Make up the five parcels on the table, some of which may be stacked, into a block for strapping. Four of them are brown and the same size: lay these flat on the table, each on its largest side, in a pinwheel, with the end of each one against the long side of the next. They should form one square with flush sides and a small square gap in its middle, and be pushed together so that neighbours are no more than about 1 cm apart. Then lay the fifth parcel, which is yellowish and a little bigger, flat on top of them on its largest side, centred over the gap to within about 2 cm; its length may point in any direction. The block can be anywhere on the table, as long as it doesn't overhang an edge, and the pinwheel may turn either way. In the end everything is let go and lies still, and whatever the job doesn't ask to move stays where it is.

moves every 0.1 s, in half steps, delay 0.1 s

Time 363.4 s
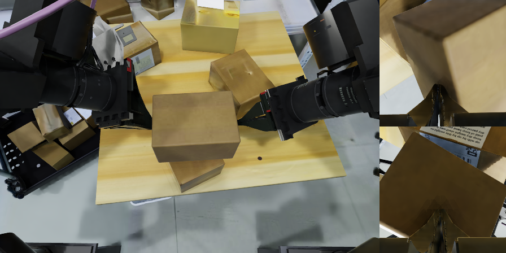C564 R527593300455586523534540415000 L486592298557576531582444486000

R528452529508456527500 L613462516492476483500
R505456516508460527500 L589470514493480485500
R505458516511462527500 L591470516495480484500
R515462516509464528500 L599470517498478484500
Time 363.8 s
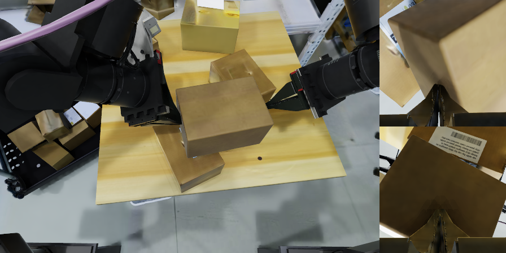C564 R539590306452586517543540419000 L498589298553576536583444496000

R531468524509464528500 L616472519499476483500
R509468518509468528500 L593474516499480483500
R512470519512468529500 L595474515499478483500
R521472517511468527500 L602474514501478484500
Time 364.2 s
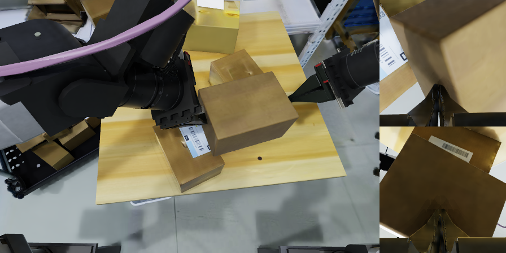C564 R549591310450586513549541423000 L509590299550577541583445503000

R537478522511468527500 L619476513502476483500
R515480519511472527500 L594478513502478483500
R504496522511472527500 L581500516501476484500
R503510523510472525500 L576518519499474486500
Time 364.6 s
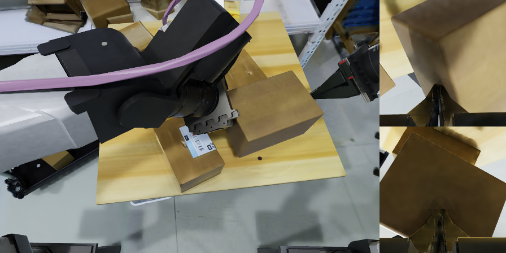C564 R559593312449585510554541427000 L520592298546577544583445508000

R508520524508476524500 L577530521500474487500
R498538520504478525500 L566542522500476487500
R485548517501480524500 L554542527502478486500
R477556513498480524500 L542544528502478486500
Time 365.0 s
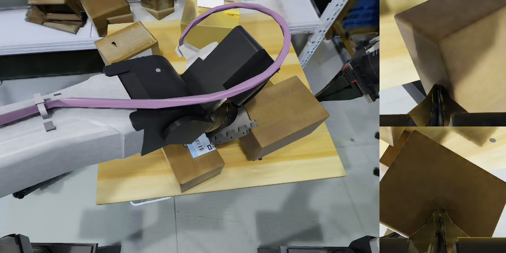C564 R565600315447585506560542432000 L527600299542577547583446515000

R470542501494484525500 L533536520501482489500
R464536495493488523500 L528536519500488490500
R459532499494492525500 L526530523500490487500
R456534499493494523500 L524532524500492487500
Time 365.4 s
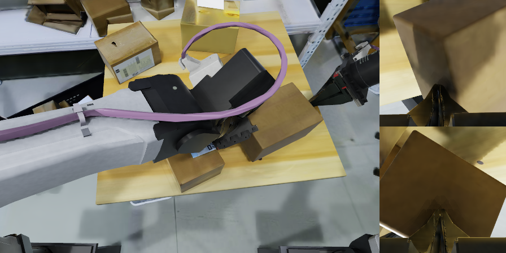C564 R566609318447585504564543436000 L529608300540577550582445519000

R454532496491496525500 L521530524499494488500
R452524494491496525500 L520522522499494488500
R452518494491496525500 L522516521500496487500
R449514494490496526500 L520512522500496487500
